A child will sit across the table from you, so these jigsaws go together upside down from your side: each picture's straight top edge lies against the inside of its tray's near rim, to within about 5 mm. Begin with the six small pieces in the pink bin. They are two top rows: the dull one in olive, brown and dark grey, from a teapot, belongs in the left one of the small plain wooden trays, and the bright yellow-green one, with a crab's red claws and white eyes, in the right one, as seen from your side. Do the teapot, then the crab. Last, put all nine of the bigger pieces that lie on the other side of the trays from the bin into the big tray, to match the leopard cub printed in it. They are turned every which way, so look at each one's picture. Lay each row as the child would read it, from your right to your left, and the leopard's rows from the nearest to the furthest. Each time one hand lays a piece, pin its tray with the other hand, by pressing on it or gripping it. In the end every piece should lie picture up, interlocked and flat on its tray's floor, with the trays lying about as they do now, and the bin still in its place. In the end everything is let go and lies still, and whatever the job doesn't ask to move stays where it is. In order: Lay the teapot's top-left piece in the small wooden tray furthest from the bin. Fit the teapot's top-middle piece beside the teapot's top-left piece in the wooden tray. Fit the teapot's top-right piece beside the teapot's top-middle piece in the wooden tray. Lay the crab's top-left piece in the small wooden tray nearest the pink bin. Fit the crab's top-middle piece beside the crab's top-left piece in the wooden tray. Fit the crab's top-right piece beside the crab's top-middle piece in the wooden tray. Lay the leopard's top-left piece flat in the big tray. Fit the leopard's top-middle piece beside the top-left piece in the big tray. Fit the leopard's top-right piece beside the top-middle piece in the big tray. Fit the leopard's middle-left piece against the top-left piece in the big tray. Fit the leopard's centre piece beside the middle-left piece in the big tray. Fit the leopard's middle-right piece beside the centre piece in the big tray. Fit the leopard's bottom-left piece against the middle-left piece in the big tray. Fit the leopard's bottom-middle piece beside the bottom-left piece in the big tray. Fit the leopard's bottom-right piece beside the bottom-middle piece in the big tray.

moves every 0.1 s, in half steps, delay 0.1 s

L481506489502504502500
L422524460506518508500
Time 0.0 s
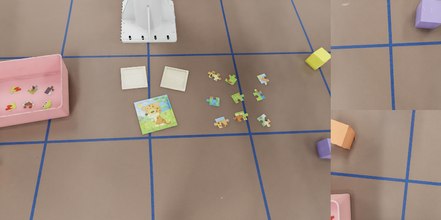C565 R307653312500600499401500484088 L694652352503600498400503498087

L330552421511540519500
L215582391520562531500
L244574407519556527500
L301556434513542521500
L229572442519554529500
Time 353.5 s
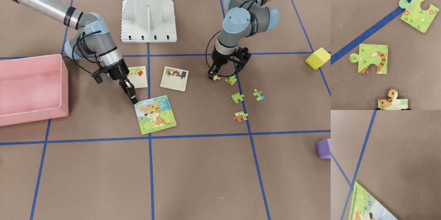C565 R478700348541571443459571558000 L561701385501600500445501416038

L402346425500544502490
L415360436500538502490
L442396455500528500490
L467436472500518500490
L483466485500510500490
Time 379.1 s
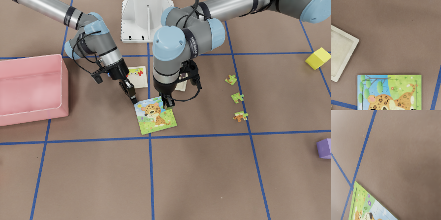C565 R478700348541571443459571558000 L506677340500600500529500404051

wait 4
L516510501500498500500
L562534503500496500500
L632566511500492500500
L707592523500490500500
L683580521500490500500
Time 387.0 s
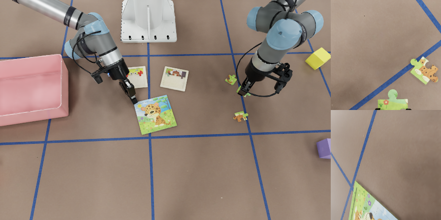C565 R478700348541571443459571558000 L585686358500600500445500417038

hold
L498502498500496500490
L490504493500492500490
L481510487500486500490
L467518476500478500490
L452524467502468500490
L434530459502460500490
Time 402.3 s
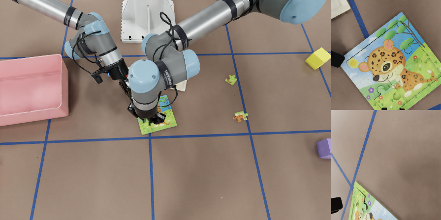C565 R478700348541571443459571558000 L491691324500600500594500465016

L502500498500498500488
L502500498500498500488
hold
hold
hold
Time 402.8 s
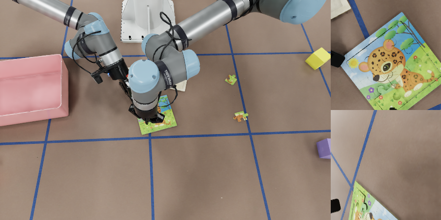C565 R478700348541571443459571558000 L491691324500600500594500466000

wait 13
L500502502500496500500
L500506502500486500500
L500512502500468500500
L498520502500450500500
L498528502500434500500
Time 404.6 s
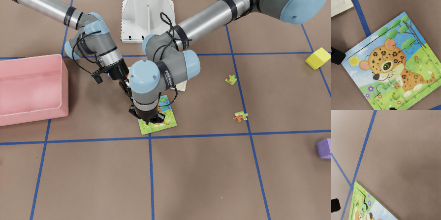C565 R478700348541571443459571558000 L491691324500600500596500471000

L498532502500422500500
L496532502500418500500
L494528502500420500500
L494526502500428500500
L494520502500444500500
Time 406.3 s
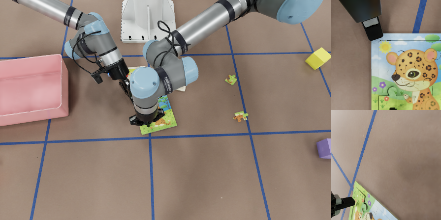C565 R478700348541571443459571558000 L491698324500600500596500529000

L500508498
L500508498
L498506498
L498506498
L498506498
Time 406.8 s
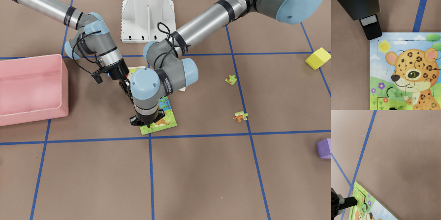C565 R478700348541571443459571558000 L491699324500600500596500529000

L498506498
L498506498
L498506498
L500504498
hold
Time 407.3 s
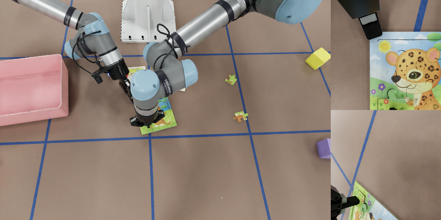C565 R478700348541571443459571558000 L491700324500600500596500529000

hold
hold
hold
L500502500
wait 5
L498500502
hold
hold
hold
hold
L500472492
L505418478
L510390470
L512400471
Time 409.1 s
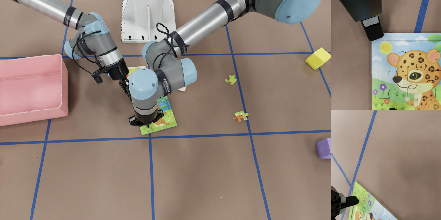C565 R478700348541571443459571558000 L490700324500600500596500529000

L513430479
L511460487
L509480490
L506490492
L506496494
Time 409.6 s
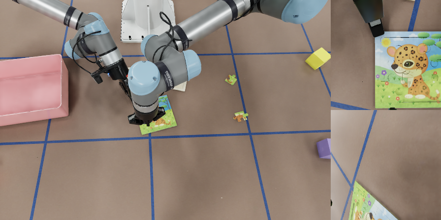C565 R478700348541571443459571558000 L491687321500600500596500529000

L504500496
L502502498
L502504500
L500504502
L500504502
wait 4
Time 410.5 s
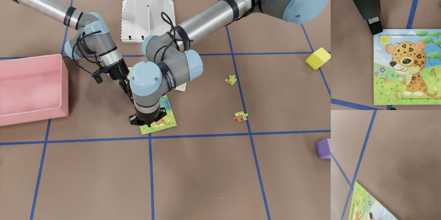C565 R478700348541571443459571558000 L492687320500600500596500529000

hold
L500502502
L510504501500506498500
L526506499500512498500
L544510496500522498500
L564512495500530500500
L585514492500538500500
L605516491500546500500
L620518494500554500500
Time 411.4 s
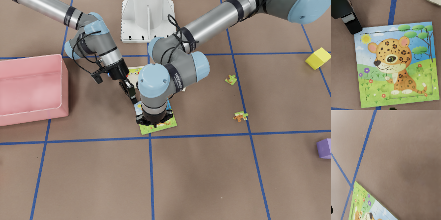C565 R478700348541571443459571558000 L499690321501600500598499518000

L634518495500562500500
L646516499500568500500
L658514502500572500500
L666510506500576500500
L672506511500578500500
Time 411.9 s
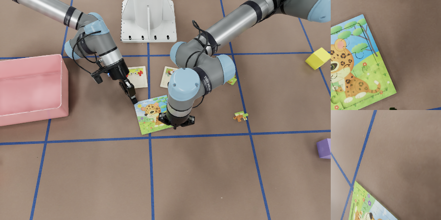C565 R478700348541571443459571558000 L519693321501600500599499485000

L675502517500580502500
L675498521500582502500
L675494527500582502500
L671490531500582500500
L664486534500580500500
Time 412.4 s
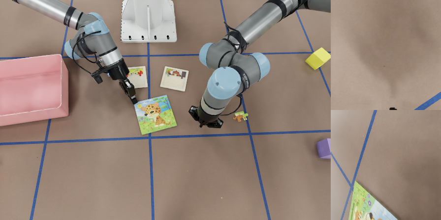C565 R478700348541571443459571558000 L545694324501600500584499446000

L658482538500578500500
L648478540500574500500
L638476541500570502500
L626474540500564502500
L612474538500558502500
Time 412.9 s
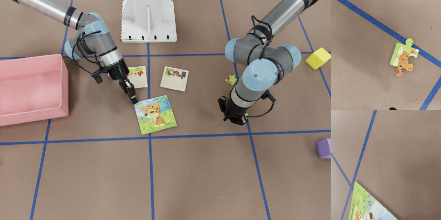C565 R478700348541571443459571558000 L569692330501600500557500418000

L596476535500552502500
L581478530500544500500
L563480523500534500500
L545484516500524500500
L528488509498516500500
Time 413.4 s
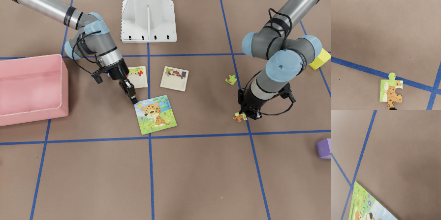C565 R478700348541571443459571558000 L583690335501600500534500406000

L516490505498510500500
L508492500
L504494498
L502494496
L500494496
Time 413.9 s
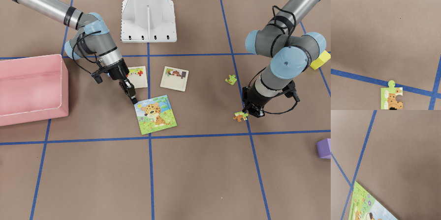C565 R478700348541571443459571558000 L585689337501600500529500404000

L500496496
L500496496
hold
hold
hold
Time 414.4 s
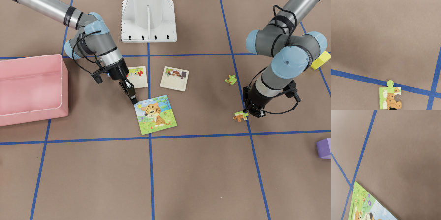C565 R478700348541571443459571558000 L585688336501600499528499404000

L498500500502498500540
L498500500502498500540
L498500502502498500540
L500502502500500500540
L502502502500500500537
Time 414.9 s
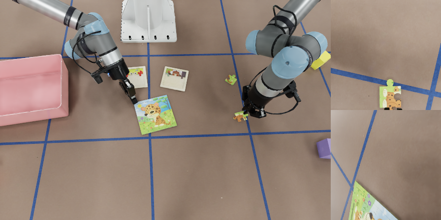C565 R478700348541571443459571558000 L585688336501600500529500404022

L502502500500500500521
L502502500500500500511
L502502500500500500511
hold
hold
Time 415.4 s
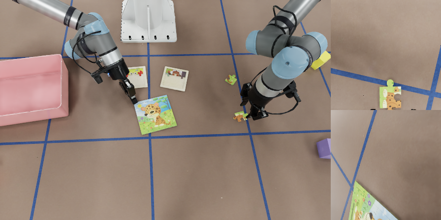C565 R478700348541571443459571558000 L585688336501600500529500404051

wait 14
L494522498
L486566495
L482588495
L484578497
L488556499
L494532502
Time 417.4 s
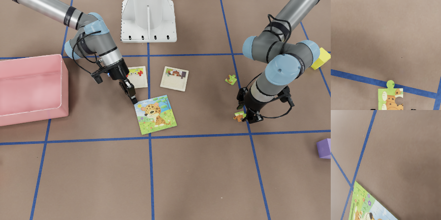C565 R478700348541571443459571558000 L584695335501600500529500404051

L496518502
L498510502
L498504500
hold
hold
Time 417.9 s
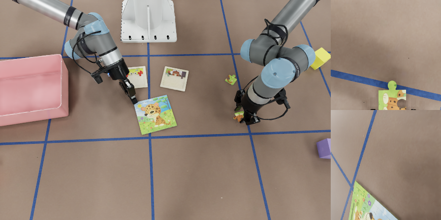C565 R478700348541571443459571558000 L583700335501600500529500404051

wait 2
L506504502
L514514505
L518520505
L518518505
L514516505
L510510503
L506506502
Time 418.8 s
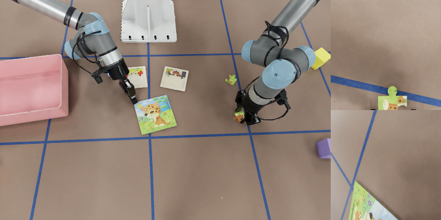C565 R478700348541571443459571558000 L585701336500600500529500404051

L504504502
L502502502
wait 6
L500500500500500500460
L500500500500500500460
L500500500500500500460
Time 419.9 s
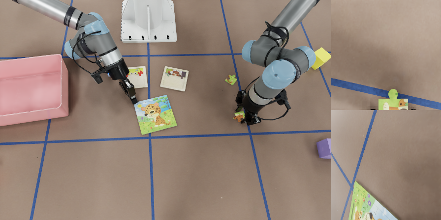C565 R478700348541571443459571558000 L585702336501600500529500404051

hold
L500500500500500500462
L500500500500500500462
L500500500500500500462
hold
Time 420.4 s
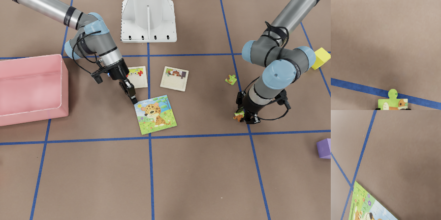C565 R478700348541571443459571558000 L585702336501600500529500404038

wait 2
L498498500500504500490
L490492497500514500490
L476482497500528500490
L462470494500544500490
L446456491500560500490
L436446491500574500490
L430440490500586500490
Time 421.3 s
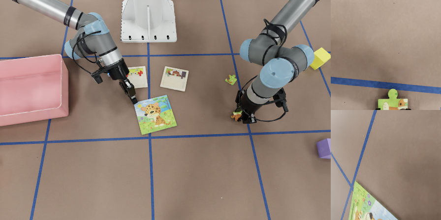C565 R478700348541571443459571558000 L582699336501600500513500401038

L426434490500592500490
L426434492500592500490
L430434494500590500490
L438440497500582500490
L448448497500568500490
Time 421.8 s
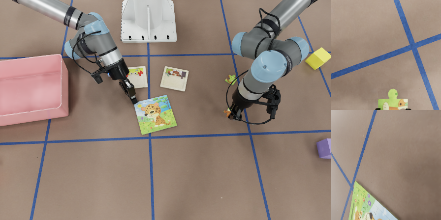C565 R478700348541571443459571558000 L571690334501600500467500405038

L460460498500552500490
L474474499500534500490
L484484499500520500490
L490490499500510500490
L494494500
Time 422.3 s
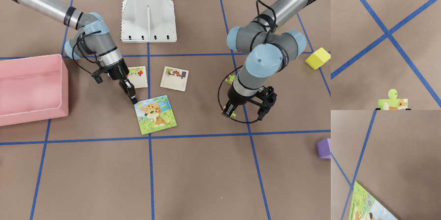C565 R478700348541571443459571558000 L566684334501600500444500417038

L496498500
hold
hold
hold
hold
hold
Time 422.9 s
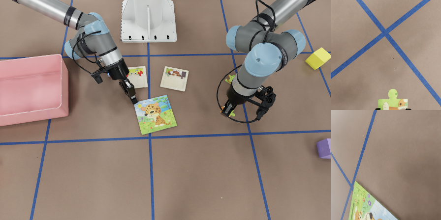C565 R478700348541571443459571558000 L565684334501600500443500418038

L500502500
L496504498500506500490
L490506495500514500490
L480508493500524500490
L470510490500534500490
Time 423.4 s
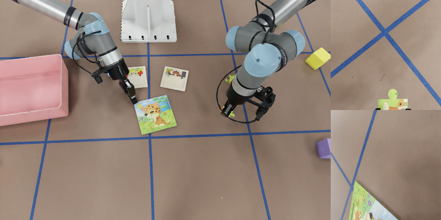C565 R478700348541571443459571558000 L565684334501600500442500419038

L461514488500544500490
L453518486500552500490
L443520483502562500490
L435522481502570500490
L429524480502576500490
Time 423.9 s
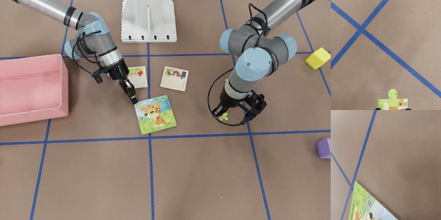C565 R478700348541571443459571558000 L559687332501600500425500434038

L421526480500584500490
L415526482500588500490
L409526481500594500490
L405526483500598500490
L401524485500600500490
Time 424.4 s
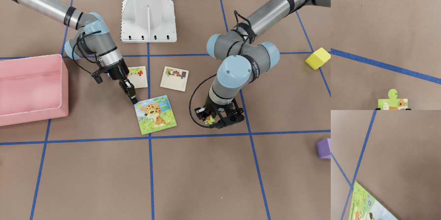C565 R478700348541571443459571558000 L547691329501600500404500472038

L399524487500602500490
L396522489500602500490
L394520489500604500490
L394520491500602500490
L394518493500602500490
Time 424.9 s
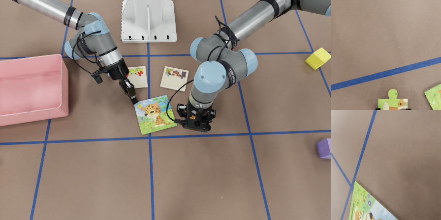C565 R478700348541571443459571558000 L532694327500600500403500524038

L396516497500598500490
L398514499500596500490
L402510499500592500490
L408508501500588500490
L414506502500582500490
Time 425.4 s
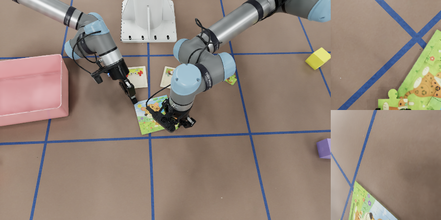C565 R478700348541571443459571558000 L517697327500600500427500568038

L420506504500574500490
L428504504500566500490
L438504505500558500490
L446502503500550500490
L458500502500540500490
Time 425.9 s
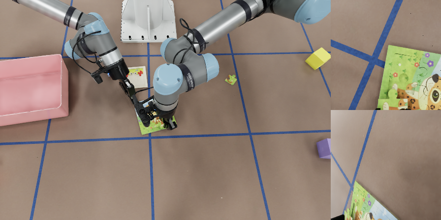C565 R478700348541571443459571558000 L506698327500600500457500590038

L468500502500530500490
L480500501500518500490
L488498501500512500490
L492498500500506500490
L496498500
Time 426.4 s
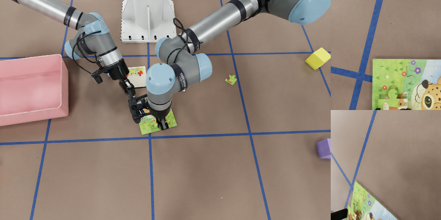C565 R478700348541571443459571558000 L501698327500600500470500595038

hold
hold
hold
hold
hold
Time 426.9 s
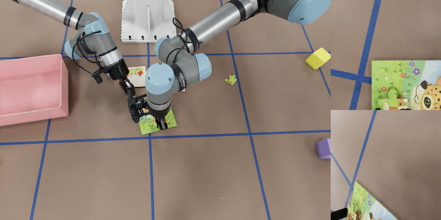C565 R478700348541571443459571558000 L501698327500600500471500596038

L500506500
L500514500
L500520500
L500518500
L500512500
L500508500
L500504500
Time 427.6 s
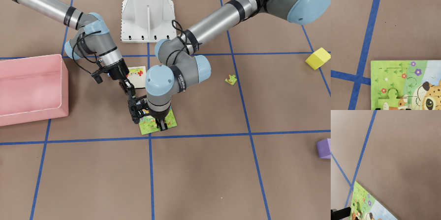C565 R478700348541571443459571558000 L501700327500600500471500596038

hold
hold
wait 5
L500500500500500500514
L500500500500500500514
L500500500500500500514
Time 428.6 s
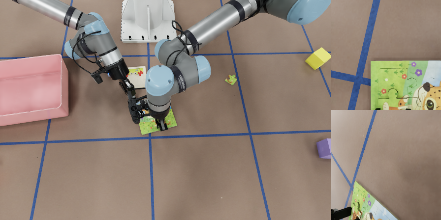C565 R478700348541571443459571558000 L501701327500600500471500596038

L500500500500500500514
L500500500500500500512
hold
hold
hold
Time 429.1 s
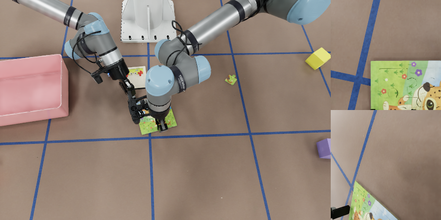C565 R478700348541571443459571558000 L501701327500600500471500596052

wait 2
L504494502
L518476509500496500500
L537448520500490500500
L562418533500484500500
L586388544500478500500
L605366559500474500500
L616352572500472500500
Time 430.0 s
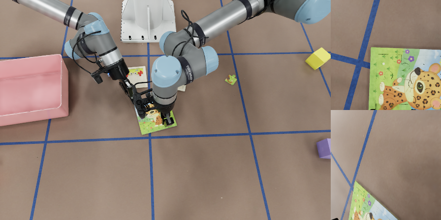C565 R478700348541571443459571558000 L507692331500600500466500594051

L618352578500472500500
L608366576500476500500
L587394563500480500500
L560428543500488500500
L537456524500492500500
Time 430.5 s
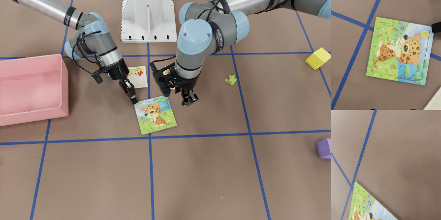C565 R478700348541571443459571558000 L522672342500600500454500589051

L521476511
L512488505
L508494500
L506496498
L504498498
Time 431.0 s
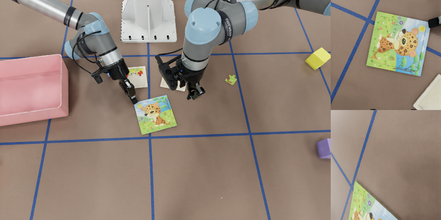C565 R478700348541571443459571558000 L525668344500600500452500588051

L504498498
hold
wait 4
L510514507500498500500
L545546526500490500500
L593588557500480500500
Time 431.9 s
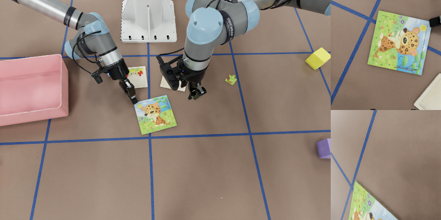C565 R478700348541571443459571558000 L526668344500600500451500587051

L649628596500468500500
L701654632500458500500
L668624615500464500500
L693618634500460500500
L705602647500458500500
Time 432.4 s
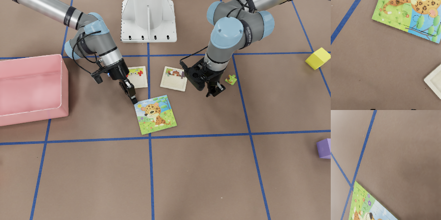C565 R478700348541571443459571558000 L545684355500600500440500580051

L664574621500466500500
L670562627500464500500
L654544618500468500500
L629530599500472500500
L593518571500480500500
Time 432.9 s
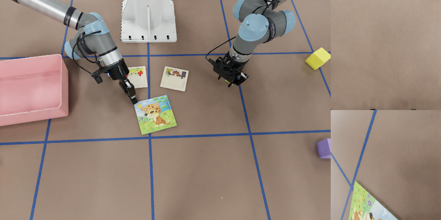C565 R478700348541571443459571558000 L574698376500600500424501565051

L556510545500488500500
L529504524
L511502513
L504502506
L500502504
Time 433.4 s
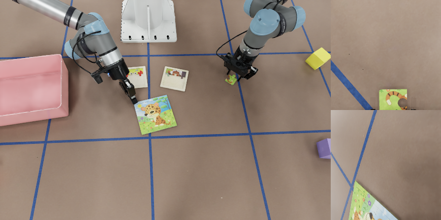C565 R478700348541571443459571558000 L583699383501600500420501560051

hold
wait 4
L496504496
L493516490
L489520485
L491520488
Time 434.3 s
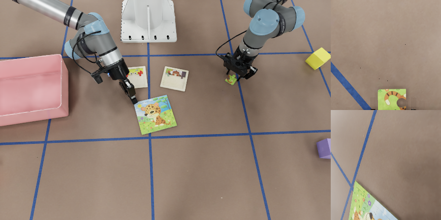C565 R478700348541571443459571558000 L583700383500600500420501560051

L495514490
L496508494
L500504496
hold
hold
